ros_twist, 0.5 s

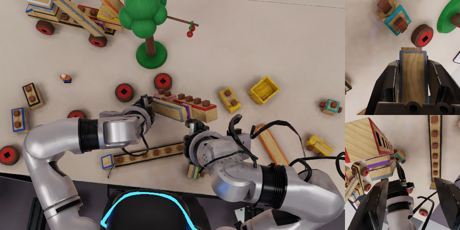R 228 -54 207, 39 25 -88, -90 -7 -42, 52. L 322 50 94, 58 -15 -80, 81 23 55, 31. Camera 75 -31 917, 27 2 -96, 9 -100 0

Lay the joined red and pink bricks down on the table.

right_twist: {linear: {x: 0.000, y: 0.000, z: 0.000}, angular: {x: 0.00, y: 0.00, z: 0.00}}
right_gripper: {position: 0.053}
left_twist: {linear: {x: -0.038, y: -0.019, z: -0.005}, angular: {x: -0.01, y: 0.13, z: -0.20}}
left_gripper: {position: 0.000}
